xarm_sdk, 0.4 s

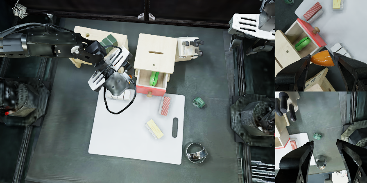R 173 -290 249, -1 -1 -100, -16 -99 1, 41. L 75 46 168, -12 -51 -85, -70 65 -29, 43. Camera -104 -3 728, 25 2 -97, 8 -100 0
right.set_servo_cartesian([172.5, -289.6, 249.2, 179.6, 0.5, -9.5])
right.set_gripper_position(573)
left.set_servo_cartesian([75.3, 46.2, 167.8, -161.0, -25.9, -141.5])
left.set_gripper_position(592)

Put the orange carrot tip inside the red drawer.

right.set_servo_cartesian([172.5, -289.6, 249.0, 179.5, 0.6, -9.5])
right.set_gripper_position(579)
left.set_servo_cartesian([94.7, 9.0, 173.8, -163.5, -15.5, -155.5])
left.set_gripper_position(536)
